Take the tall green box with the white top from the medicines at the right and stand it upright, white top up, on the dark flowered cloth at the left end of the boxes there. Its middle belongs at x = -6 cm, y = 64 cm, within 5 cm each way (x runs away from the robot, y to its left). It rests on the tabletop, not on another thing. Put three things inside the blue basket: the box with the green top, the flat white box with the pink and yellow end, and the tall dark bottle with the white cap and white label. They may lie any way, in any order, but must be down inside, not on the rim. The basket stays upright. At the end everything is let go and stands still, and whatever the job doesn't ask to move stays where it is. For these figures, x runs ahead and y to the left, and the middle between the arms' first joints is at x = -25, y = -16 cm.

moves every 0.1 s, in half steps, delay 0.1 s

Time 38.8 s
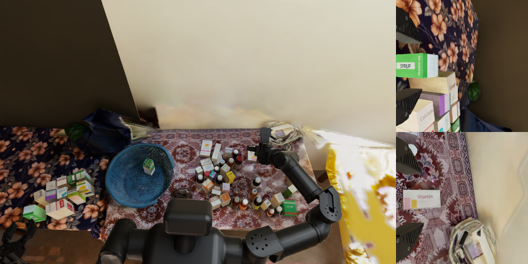C556 R591786414508581559599500486078e619724302 L294793315476538590597500525073e392775248

hold
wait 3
R499528510
R500556520502498498500
R500572516
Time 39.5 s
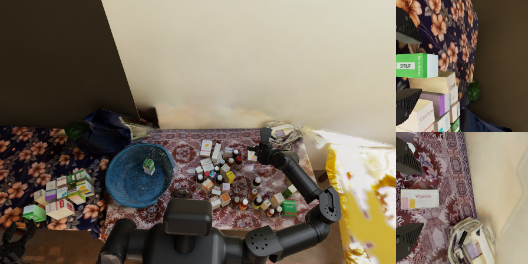C556 R590790416507579560599501487078e619725303 L294793315476538590597500525073e392775248

R501576512
R502576516500500500500
R503572514
R503574512
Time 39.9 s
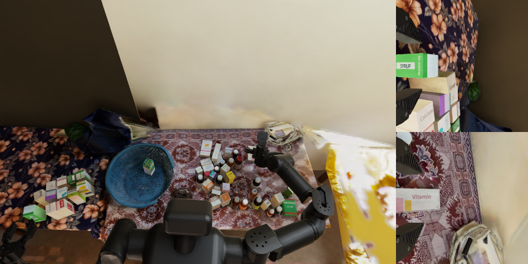C556 R590803419507579561599501488078e616729306 L294793315476538590597500525073e392775248

R503574514
R501558508
R501552506
R503552512
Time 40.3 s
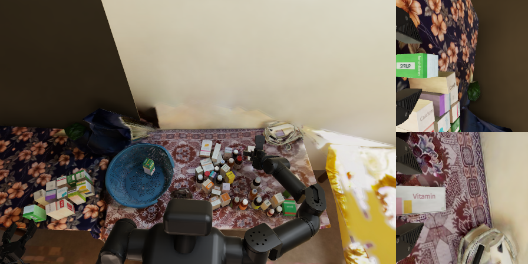C556 R591815422507579560599501488078e613734309 L294793315476538590597501525073e392775248

R503552506
R504544504
R502524502500500498460
R502512500500500498460
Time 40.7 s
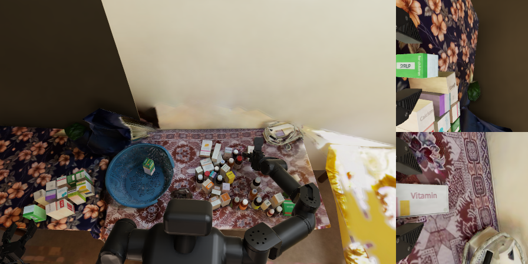C556 R591823424507579560599501488074e611737311 L294793315476538590597500525073e392775248

R502504498500500500460
R500502500500500500460
R500502498500500500460
R500502498500500500460
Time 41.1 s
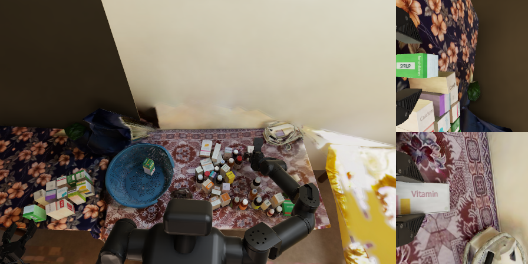C556 R591823424507579561599500488051e611738312 L294793315476538590597500525073e392775248

R500502498500500500460
R500486498
R500470498
R500442502
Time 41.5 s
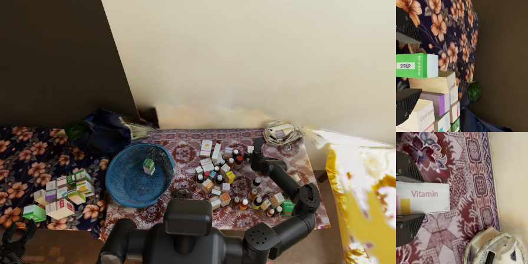C556 R591823423507580560599500488051e611736311 L294793315476538590597500525073e392775248

R501420508
R501438512
R501470510
R500492504
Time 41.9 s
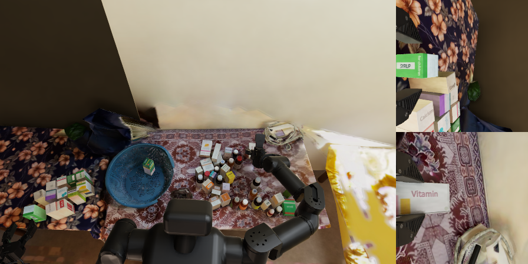C556 R591813424507580560599500488051e613733310 L294793315476538590597500525073e392775248

R500494502
R500494502
R500496502
R500496502
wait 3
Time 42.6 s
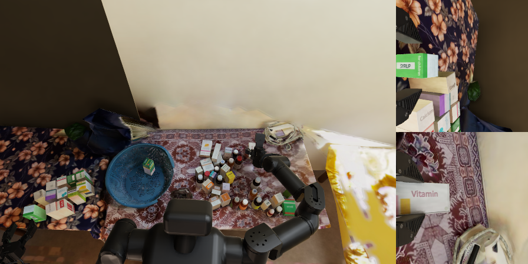C556 R591813424507579560599500488051e614732310 L294793315476538590597500525073e392775248

hold
R491458491
R480416484
R461394484502496500490
R450400481502492500490
R440430476502488500490
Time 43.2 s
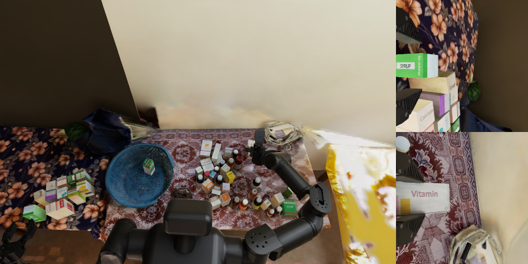C556 R586798420507580560599500489051e615729308 L294793315476538590597500525073e392775248

R440452480502486500490
R440470476500486500490
R438478478500486500490
R432486477500484500490
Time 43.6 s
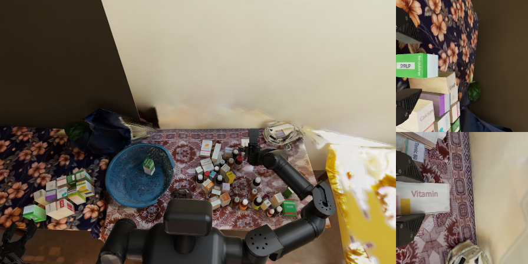C556 R574789415501580560600500498051e616726307 L294793315476538590597500525073e392775248

R432492477500484500490
R428492476500484500490
R428494476498484500490
R428494476498484500490
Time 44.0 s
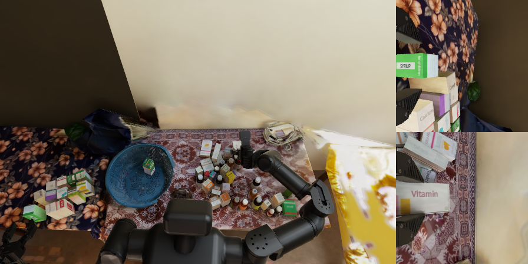C556 R561787410495580560600500508051e615726309 L294793315476538590597500525073e392775248

R428494476500484500490
R426494476500482500490
R428496476500482500490
R430496477500484500490
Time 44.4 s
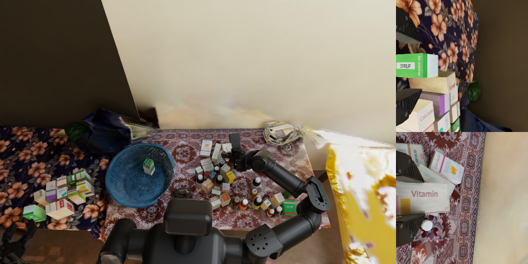C556 R546785406488580559598500520051e613727312 L294793315476538590597500525073e392775248

R428496474498484500490
R428496474498482500490
R430498475500482500490
R428498473500482500490
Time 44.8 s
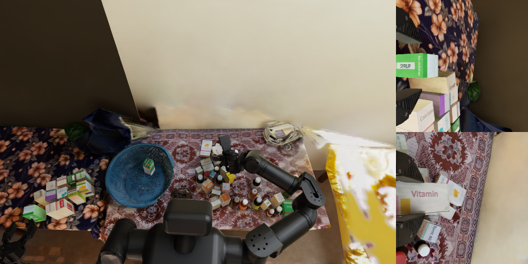C556 R531784401481580557595500532051e609727317 L294793315476538590597500525073e392775248

R430498473498484500490
R428498474498484500490
R428498474500482500490
R428498473498482500490
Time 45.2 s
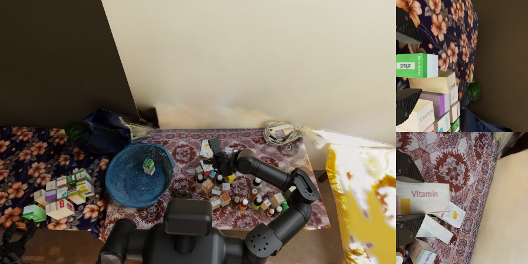C556 R517783396474580554590500543051e605728323 L294793315476538590597500525073e392775248

R430498473498484498490
R428496474500484498490
R430498475500484500490
R430498475498482500490
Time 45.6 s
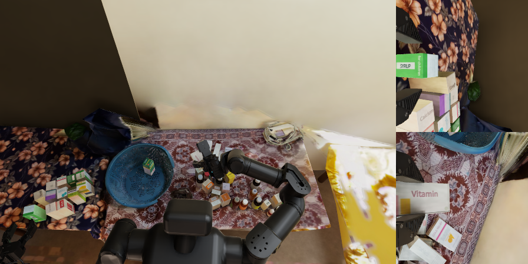C556 R503781391469580551585500552051e598728329 L294793315476538590597500525073e392775248

R430498475498482500490
R430496477500484500490
R430498475500484498490
R430500473498484498490
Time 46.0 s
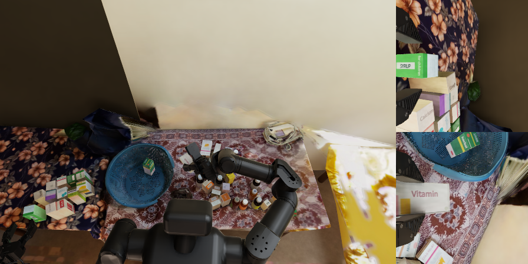C556 R489780386463581546578500562051e590728334 L294793315476538590597500525073e392775248

R432498475498484500490
R432498475500484500490
R430498475500484498490
R430498475500482498490
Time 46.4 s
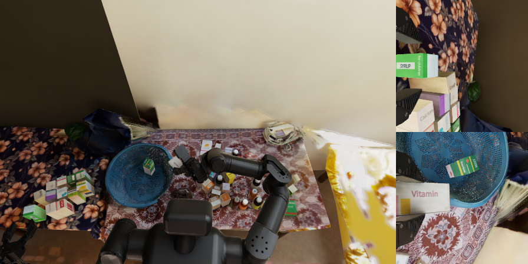C556 R475779381459581542571500570051e581727339 L294793315476538590597500525073e392775248

R430498477498482500490
R432500477500484500490
R434500479500486498490
R432510477500484498490
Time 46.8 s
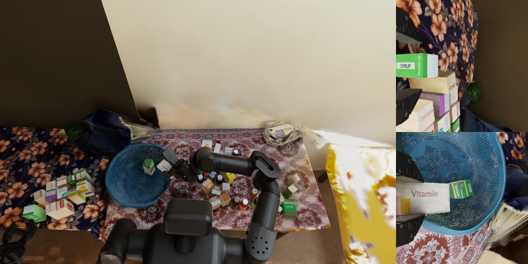C556 R463779377455581537563500577051e572726343 L294793315476538590597500525073e392775248

R430516481500484498490
R434522479498484498490
R439532484500486498490
R443544490500488498490
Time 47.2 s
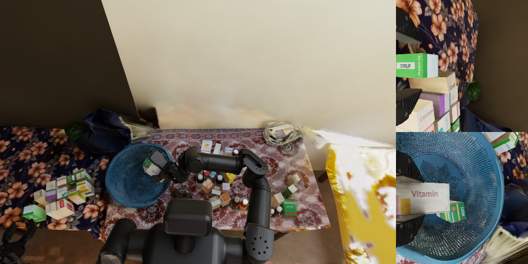C556 R449781373451581531554500584051e560726345 L294793315476538590597500525073e392775248

R447552488498488498490
R458562494498492498490
R468570499498494500490
R470574499498496500490
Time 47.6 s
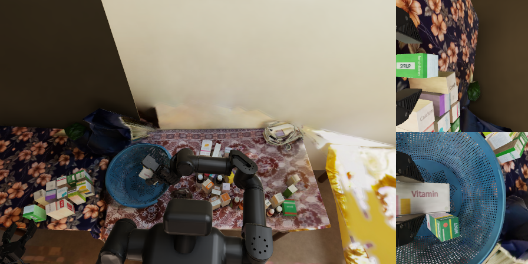C556 R439790372449581528548499588051e552729346 L294793315476538590597500525073e392775248

R480576502e476522496
R483578504e481522494
R493574507500498498490
R496550502
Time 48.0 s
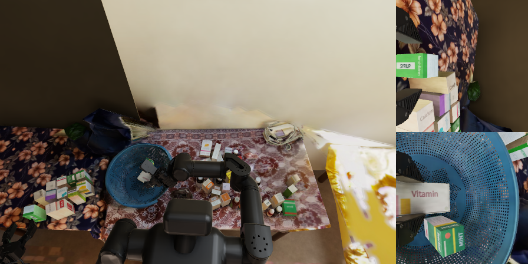C556 R435804374449581527547500589051e548734345 L294793315476538590597500525073e392775248

R496540502
R494538503
R498542502
R498536500
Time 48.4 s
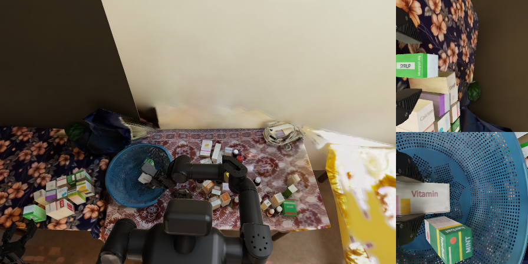C556 R434812375449582527546500589051e546737344 L294793315476538590597500525073e392775248

R498528500
R498522500
R498520500
R498518500
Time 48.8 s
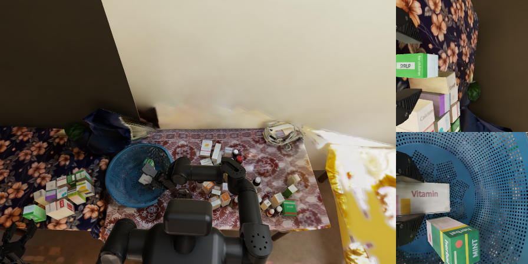C556 R434816375449582527546500589051e545739343 L294793315476538590597500525073e392775248

R498516498
R498516498
R498516498e495520493
R498514498e495518493
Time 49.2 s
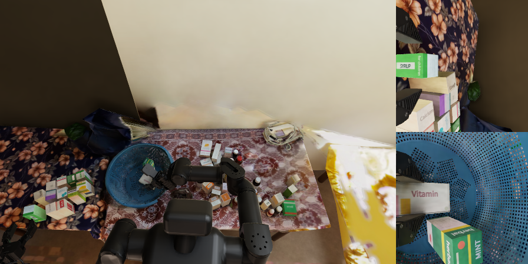C556 R434818376449582527546499589051e545740343 L294793315476538590597500525073e392775248

R497508494
R496502498
R498502498
R498502498
R498504498
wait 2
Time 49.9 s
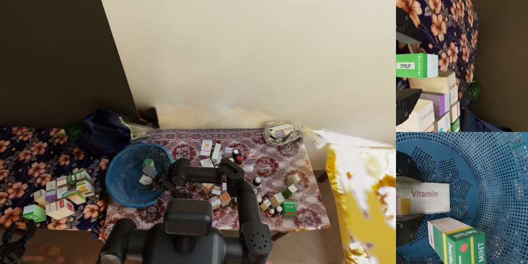C556 R434819376449582527546500589051e544742342 L294793315476538590597500525073e392775248

hold
R500500500500500500521
R500500500500500500521
R500500500500500500519
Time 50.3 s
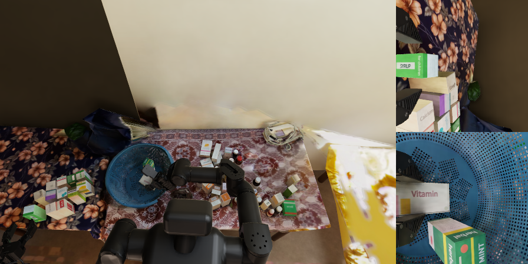C556 R434819376449582527546500589057e544742342 L294793315476538590597500525073e392775248

R500500500500500500508
hold
hold
hold
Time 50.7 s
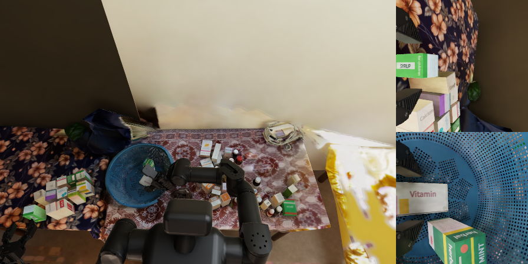C556 R434819376449582527546500589071e545741342 L294793315476538590597500525073e392775248

hold
R509478495
R517458490
R525432489
R531418489
R533406487
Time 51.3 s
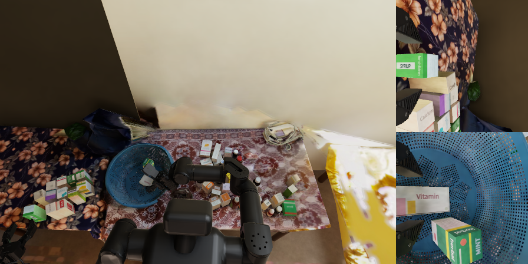C556 R437811373449582526546500589071e549738343 L294793315476538590597500525073e392775248

R536402486
R538400486
R537400488
R537400488
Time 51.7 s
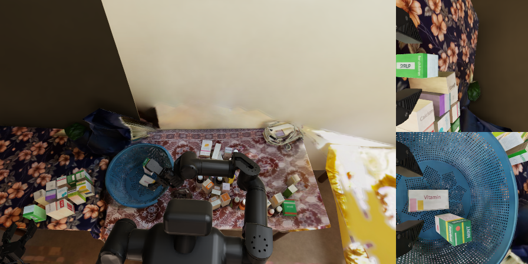C556 R446790368449582526546501589071e558730345 L294793315476538590597500525073e392775248

R536400486
R521438494
R508476501
R504500500
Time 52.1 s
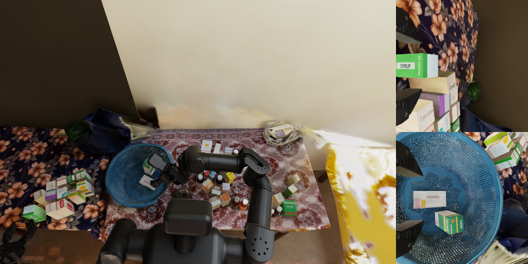C556 R450777367449581527546500589071e562723345 L294793315476538590597500525073e392775248

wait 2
R502500498e502502500
R498494496498500504500e504512498
R491486491495502512500e511526495
R489478491492504517500e517540492
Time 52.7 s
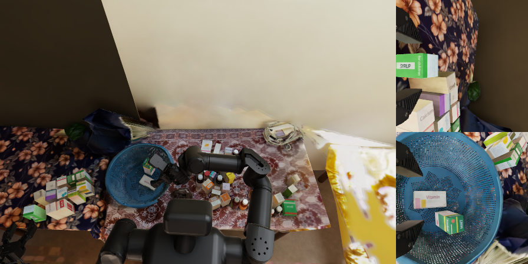C556 R449776366446580526546503589071e563726345 L294793315476538590597500525073e392775248

R491472493490506521500e519554488
R494466499489510525500e524566482
R503464506487514529500e529574475
R515464514485516531500e534582465
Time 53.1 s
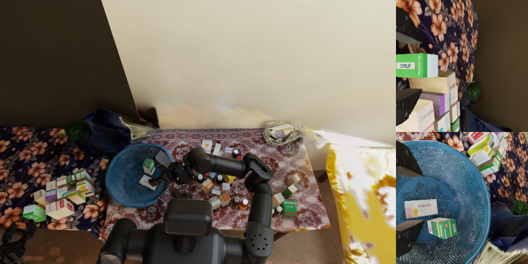C556 R448770365435572524550517585071e568737341 L294793315476538590597500525073e392775248

R531464529487522531500e537586456
R550470539487526531500e540590446
R571480550487530529500e545590434
R595494558487536527500e546588422
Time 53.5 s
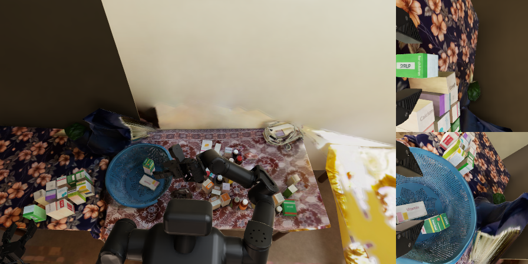C556 R456763371426561529557533576071e575752333 L294793315476538590597500525073e392775248

R616510562488540523500e549584411
R639528561488544517500e550576401
R659542555491546511500e549564392
R674554544492548503500e550552385
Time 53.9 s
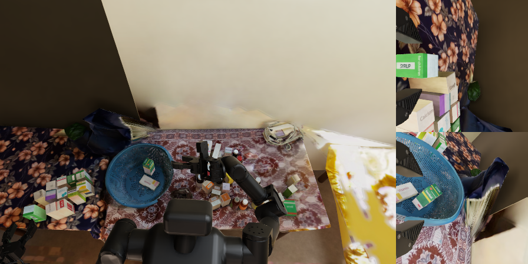C556 R480765384429553545569546555071e584767315 L294793315476538590597500525073e392775248

R686564529490548497500e550538383
R692566514493546491500e549524380
R697568498493546485500e549512378
R695564482494542481500e546498382
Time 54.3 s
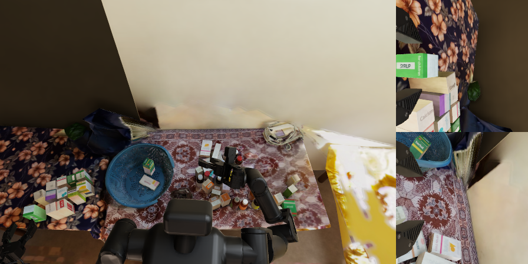C556 R517777389448558563585546527071e594774293 L294793315476538590597500525073e392775248

R688554469494538477500e544486390
R677544458495534473500e539476399
R662532452495530471500e536468407
R646522451495526471500e533464419
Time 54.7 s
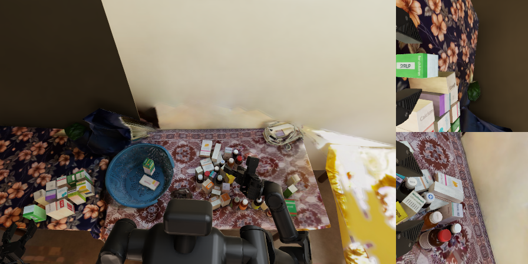C556 R553786383476566571595531503071e603771272 L294793315476538590597500525073e392775248

R630512451495520471500e529460429
R611504453497516472500e526460438
R593498459499514474500e521460448
R574494465498510478500e518464460
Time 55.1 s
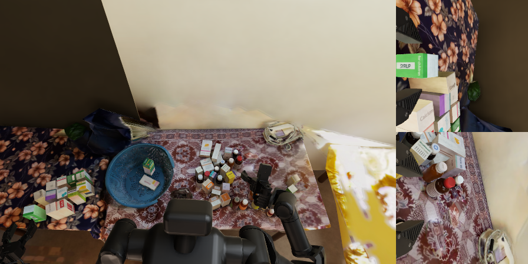C556 R579788373501570572599510488071e609763258 L294793315476538590597500525073e392775248

R557492472498508482500e515470471
R542494480497506486500e510478481
R523496488499502492500e505488488
R511498495e503494494
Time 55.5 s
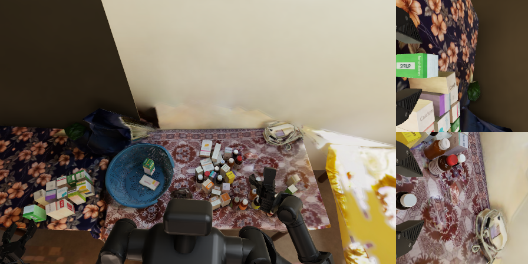C556 R588786370511570571599501485071e611758253 L294793315476538590597500525073e392775248

R504500498
hold
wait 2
R502530504
R499558508500504500500
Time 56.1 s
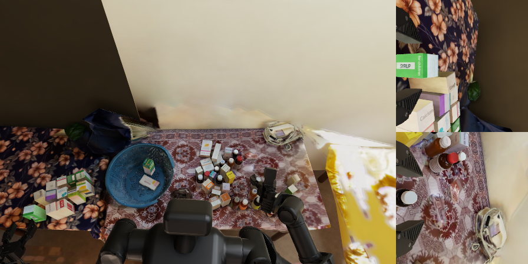C556 R589787370511569571599500485071e611758252 L294793315476538590597500525073e392775248

R494564501
R491562505
R497568510
R497568508
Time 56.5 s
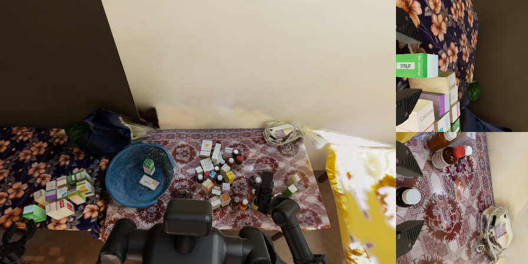C556 R589798372513569571599499483071e607762251 L294793315476538590597500525073e392775248

R497558508
R499546508
R497538506
R498518504500502502460
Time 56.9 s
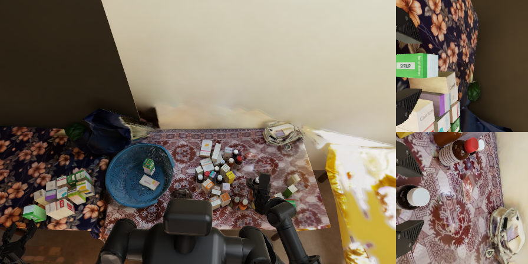C556 R589809373512570571599499483071e605765250 L294793315476538590597500525073e392775248

R498506502500502502460
R500500502500502500460
R500500502500500500460
R498500502500500500460
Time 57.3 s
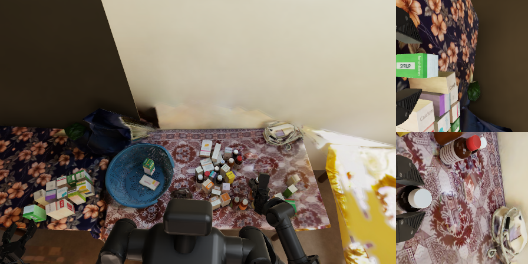C556 R589810374513570570598500482043e604765250 L294793315476538590597500525073e392775248

R500500500500500500460
R500500500500500500460
R500484500
R500468500
R502442504
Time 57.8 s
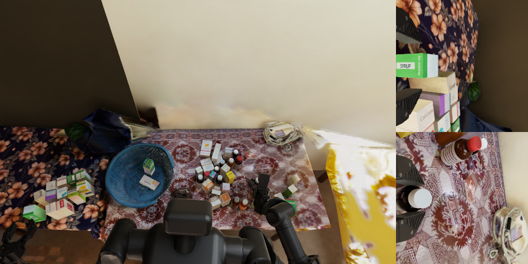C556 R588809373512571569598500483043e605765251 L294793315476538590597500525073e392775248

R503422506
R505444509
R505474509
R502494502
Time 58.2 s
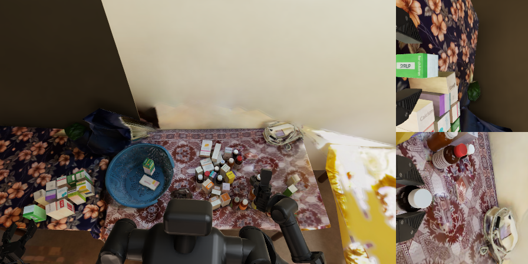C556 R588800374512570570598500482043e607763253 L294793315476538590597500525073e392775248

R502496502
R502496500
R502496500
hold
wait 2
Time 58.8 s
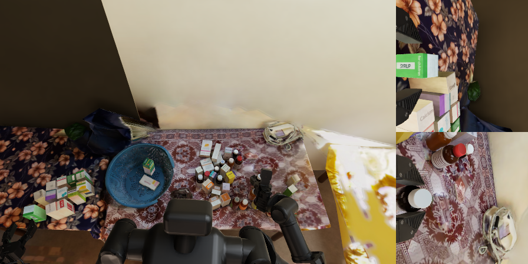C556 R588799374513570570598500482043e608763255 L294793315476538590597500525073e392775248

R484462516
R466426533
R449406545506492499490
R441408544508490499490
R428422535508486499490
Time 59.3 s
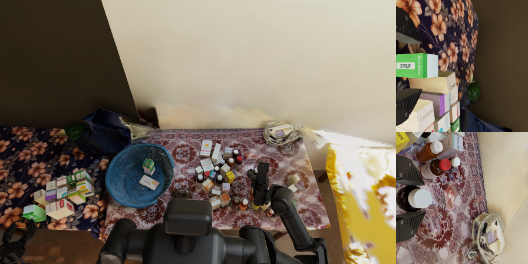C556 R581786379511570571599500484043e612760266 L294793315476538590597500525073e392775248

R417430530512482499490
R416454517512480499490
R421472510512478499490e499496526
R427484505510480501490
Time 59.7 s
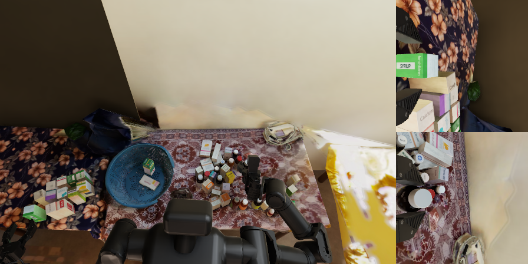C556 R566774383503564577600500497043e615756277 L294793315476538590597500525073e392775248

R428490499508480501490
R424494496508478501490
R424496494508480501490
R426496492508480503490
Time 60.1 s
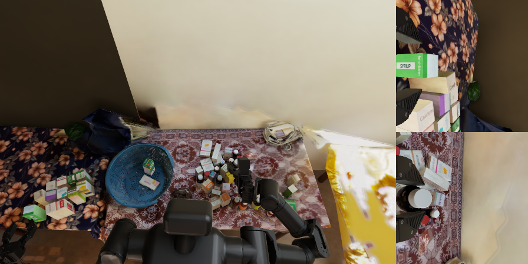C556 R551773383491560580599499511043e613758280 L294793315476538590597500525073e392775248

R423496490506478503490
R427496490504480500490
R425494490504478500490
R423492488504478502490
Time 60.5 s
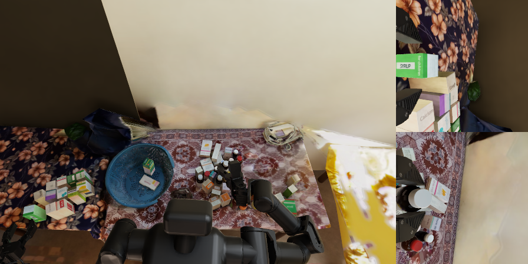C556 R535772381478556580596500527043e610761285 L294793315476538590597500525073e392775248

R425494488502480502490
R425494488502478500490
R423494486500478500490
R427494486500480500490
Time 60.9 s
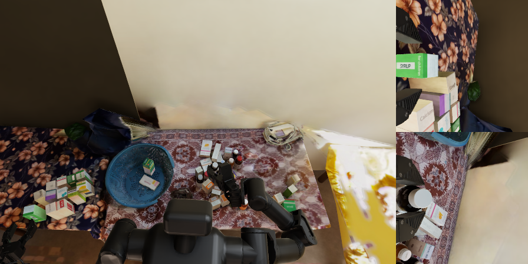C556 R522771378467556576592499540043e606764291 L294793315476538590597500525073e392775248

R425494486500480500490
R425494484498478500490
R425494482498478500490
R427494484498480500490e455512548
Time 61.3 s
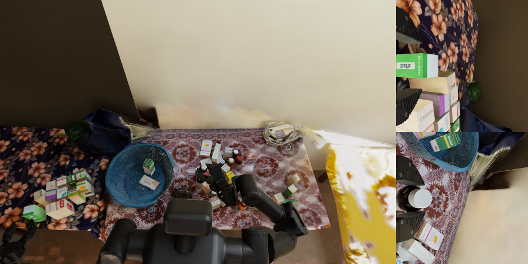C556 R507770375457557570585500553043e600766300 L294793315476538590597500525073e392775248

R426496480496480500490e450510551
R425494482496480500490
R427494482498478498490
R426494480498478496490
